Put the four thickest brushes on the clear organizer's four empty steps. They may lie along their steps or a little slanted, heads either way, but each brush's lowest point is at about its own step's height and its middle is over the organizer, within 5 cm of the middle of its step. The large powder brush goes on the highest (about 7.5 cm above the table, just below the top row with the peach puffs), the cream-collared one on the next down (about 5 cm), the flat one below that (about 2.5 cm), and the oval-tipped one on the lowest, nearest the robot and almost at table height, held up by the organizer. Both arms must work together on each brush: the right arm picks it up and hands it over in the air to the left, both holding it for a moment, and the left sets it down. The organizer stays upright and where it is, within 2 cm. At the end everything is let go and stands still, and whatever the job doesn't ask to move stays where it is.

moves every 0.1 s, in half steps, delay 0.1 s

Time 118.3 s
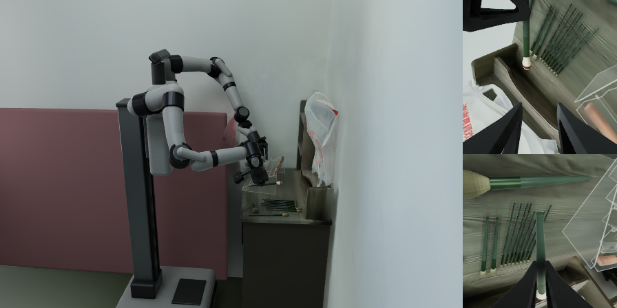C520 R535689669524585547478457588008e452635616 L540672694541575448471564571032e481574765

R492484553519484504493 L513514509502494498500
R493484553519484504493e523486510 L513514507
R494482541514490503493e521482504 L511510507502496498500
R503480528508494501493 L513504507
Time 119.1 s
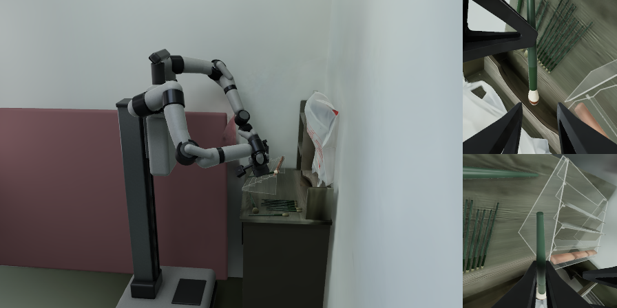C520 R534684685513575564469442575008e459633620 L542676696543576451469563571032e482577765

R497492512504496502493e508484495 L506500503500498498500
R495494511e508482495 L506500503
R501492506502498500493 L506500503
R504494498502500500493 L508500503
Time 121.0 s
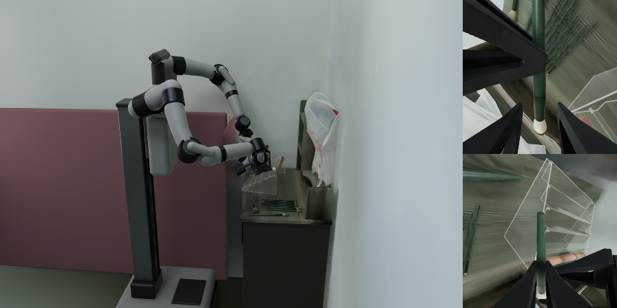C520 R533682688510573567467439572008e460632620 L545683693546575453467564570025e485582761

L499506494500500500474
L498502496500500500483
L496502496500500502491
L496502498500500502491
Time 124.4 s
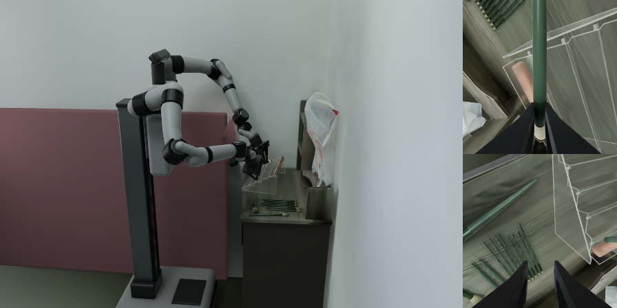C520 R530688683527589538538454580024e448629610 L544683717543588483431545557009e481576768

R485524506492534517500 L505490532507482505491
R486524505492534517500 L506492534507482505491
R485522512492532515500 L506494536507482505491
R487524509492534515500 L506494534507482507491
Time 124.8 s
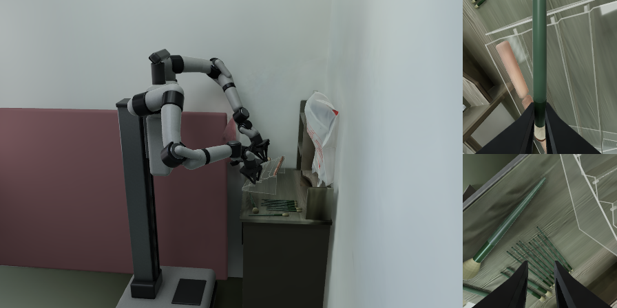C520 R529693682526593525562464570024e447633612 L544683722540591492423539550009e480575768

R489524509492534517500 L508494537509480507491
R489522511492532517500 L510494539509480505491
R491520511492532515500 L513494543508480503491
R489524509492534515500 L510496541509480505491
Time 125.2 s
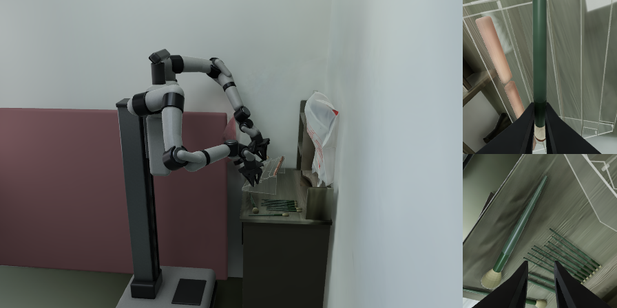C520 R528697682520597511582477552024e448639618 L543683729534594502414531541009e480574768

R489528509492534517500 L511500545509480505491
R489528511492534517500 L511502545507480505491
R491526511492534515500 L507510548507480505491
R489526511492534515500e534498535 L505516550509480505491
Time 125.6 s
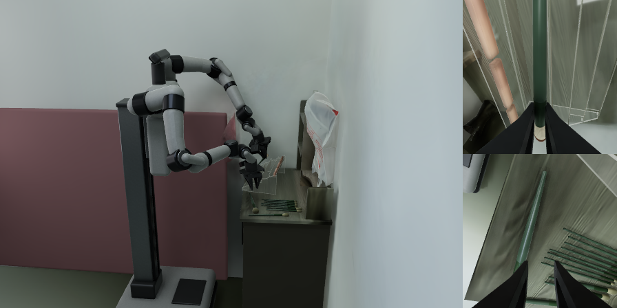C520 R527702682512599500595489530024e451643625 L545683737530595510408526531009e481575768

R489528511494530515500e537490530 L501530546507488505491
R499518506493524513500 L502534534
R509508505495522509500 L501532524
R501506512499512506500 L501520514
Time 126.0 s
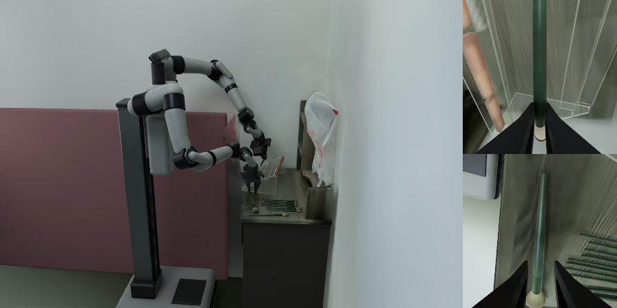C520 R526708682502600494599499511024e456642630 L544689744526595515406522526009e481578768

R501508510e523480504 L505516510
R499512506e522474496 L507516507
R504510502 L505518506
R506506501 L504516502
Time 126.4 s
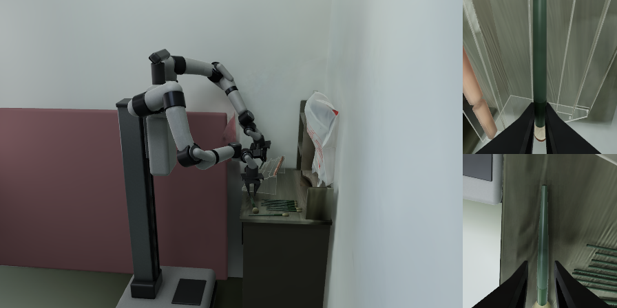C520 R525711683500600494600500510024e459641631 L544692745526596515406521525009e482580769

R502508502 L506512503
R501506506e510488501 L506512503
R501506508e514484501 L506510503
R503504506 L506510503
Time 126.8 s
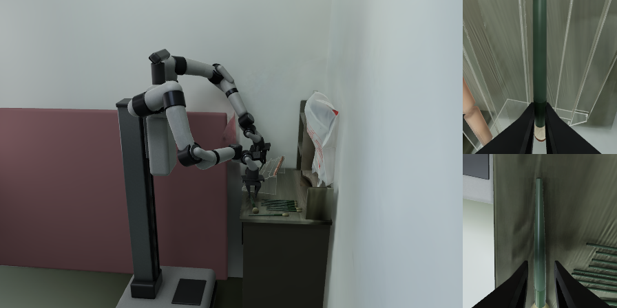C520 R525713682500600493600500510024e460640631 L544695745525596515406521525009e483582768

R504504504 L506508503
R501502508 L506504503
R499500508 L506500501
R499500508 L508498501
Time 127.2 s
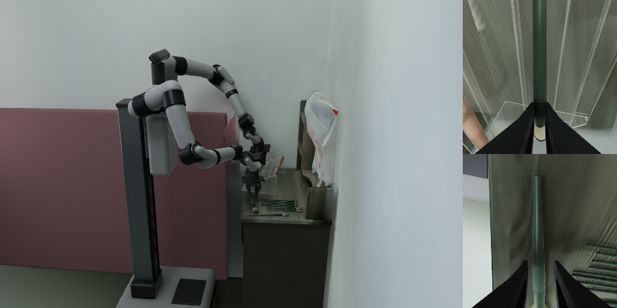C520 R526713682501600493600500509024e461639631 L543696745525596515406521525009e483583768

R499500508 L508498501
R499500508 L506498501
R499500508
R501500506
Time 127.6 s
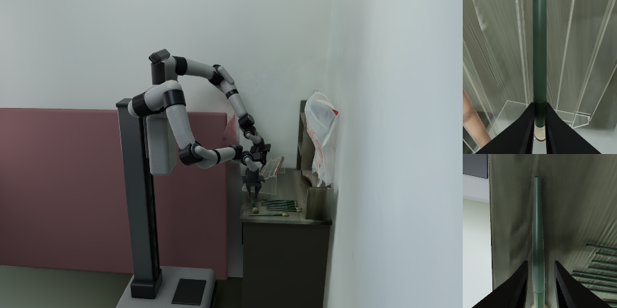C520 R526713682501600493600500509024e461639631 L544696746526595515406522526009e483583768

R500500504
hold
hold
R496500502500498500494 L500510498
R492502505500498500494 L500518498
